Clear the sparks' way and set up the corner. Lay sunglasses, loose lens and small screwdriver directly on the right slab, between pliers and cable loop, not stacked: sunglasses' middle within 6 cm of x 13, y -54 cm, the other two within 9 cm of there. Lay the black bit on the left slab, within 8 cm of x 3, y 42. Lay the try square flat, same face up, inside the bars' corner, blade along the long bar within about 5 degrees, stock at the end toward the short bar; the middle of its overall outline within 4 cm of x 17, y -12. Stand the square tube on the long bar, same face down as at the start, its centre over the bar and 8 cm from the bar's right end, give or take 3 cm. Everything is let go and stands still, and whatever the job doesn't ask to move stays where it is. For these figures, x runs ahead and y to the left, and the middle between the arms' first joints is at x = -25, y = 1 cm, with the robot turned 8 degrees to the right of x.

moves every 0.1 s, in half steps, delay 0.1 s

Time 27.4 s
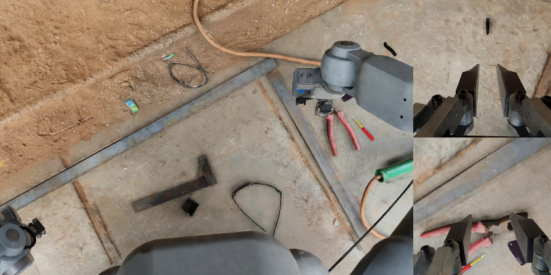C577 R562845347501600501510498600042e608707299 L395836265490599511575500566018e362690219

R372506423498554502500
R386504426498558496500e402434596
R388504419499566492500e401462578
R383506406497572490500e418508547
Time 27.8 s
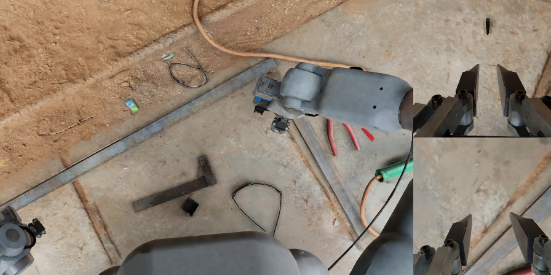C577 R539845337496600501542500591042e599706306 L395836265490599511575500566018e362690219

R372506397497576490500e428544526
R362506390495576494500e429568512
R356506390494572498500e427578504
R361506402496564500500e426582494
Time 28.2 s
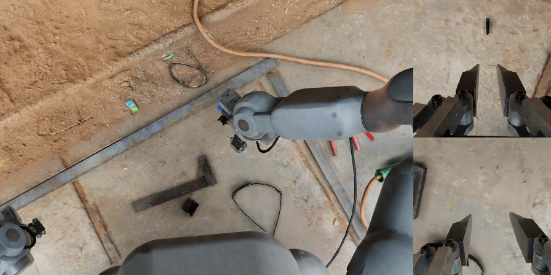C577 R515846321501600501581498559042e586713311 L395836265490599511575500566018e362690219

R391504429498546502500
R420504451498536502500
R460504477500520500500
R487502493
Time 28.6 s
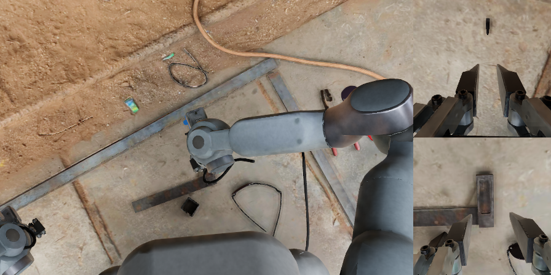C577 R497847309500600500593500537042e577723310 L395836265490599511575500566018e362690219

R506502504
R504502504
R504502502
R504502502
R504502502
R504502502
R504502502
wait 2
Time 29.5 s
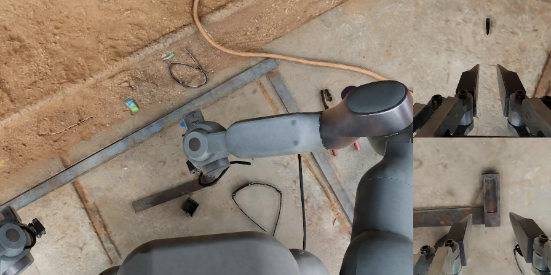C577 R498847310501600500593499536042e575724309 L395836265490599511575500566018e362690219

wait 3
R500528504
R502556506500498500500
R504564502
R506558500
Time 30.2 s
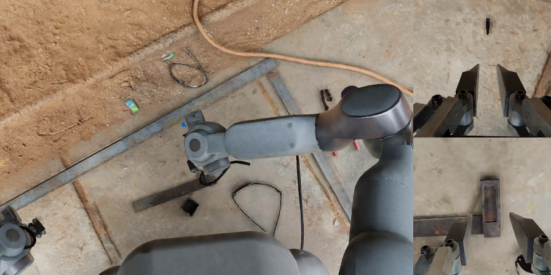C577 R498855311500600500593500537042e574727308 L395836265490599511575500566018e362690219

R502540500e491528483
R502526498e495522486
R496510498498498500460
R496502500500498500460
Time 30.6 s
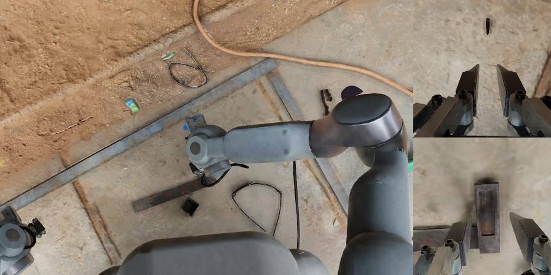C577 R499861311501600500593499537033e572731306 L395836265490599511575500566018e362690219

R492498499500498502468
R496498500500500500477
R496498498500500500477
R496498498500500500477
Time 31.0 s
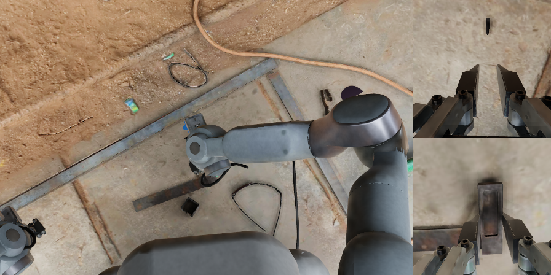C577 R499861311501600500593499537024e572731306 L395836265490599511575500566018e362690219

R496482500
R496464500
R492436501
R490420501
R488444501e522484504
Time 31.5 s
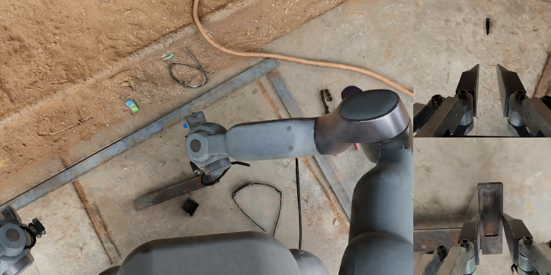C577 R500851311502600500593498537024e575728307 L395836265490599511575500566018e362690219

R490478499e512500497
R496496496
R496498496
R496496500
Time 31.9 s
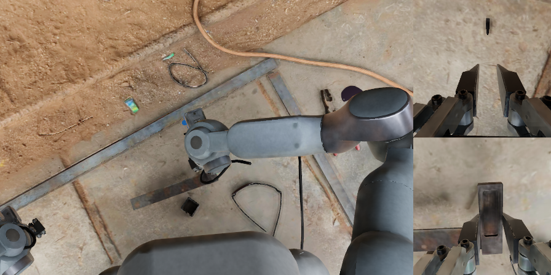C577 R499849311501600500593499537024e577727307 L395836265490599511575500566018e362690219

R496496500
R496496500
R496496498
R496496498
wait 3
R516492525500498500490
R534488551500494500490
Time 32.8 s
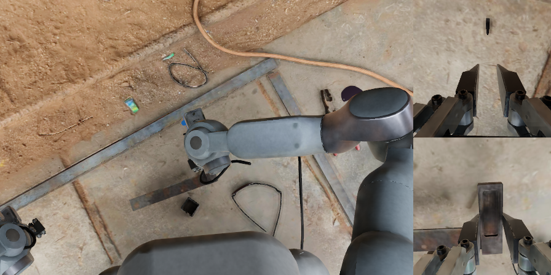C577 R499848311501600500592499539024e578725308 L395836265490599511575500566018e362690219

R559486589500494500490
R572486606500492500490
R583490619502492498490
R583496617502492498490
